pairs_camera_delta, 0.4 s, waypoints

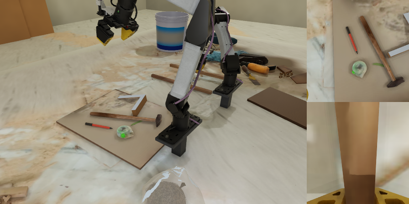R 313 -216 1607, 1 88 47, 59 -38 71, 21. L -143 -228 853, -39 63 68, 60 -39 70, 94. Camera 649, 0 -87 -49

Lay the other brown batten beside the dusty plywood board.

R: position x=-109 y=+25 z=-124 rotation rx=+1.0 ry=-0.3 rz=+0.5 grip=-21 | L: grip=+1
